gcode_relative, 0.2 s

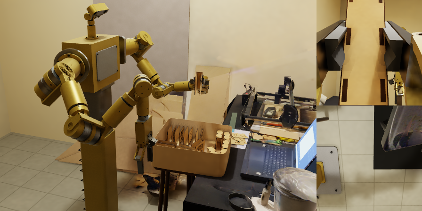R 439 -464 146, 3 1 -100, 1 -100 -1, 91. L 521 76 391, 14 -88 45, -99 -14 2, 28. Camera 936 -1677 903, -32 88 -34, 94 34 0

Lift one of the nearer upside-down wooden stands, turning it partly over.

T2 G91 G1 X-11.8 Y9.1 Z26.7 A-8.2 B-0.9 C-0.6 S18.1
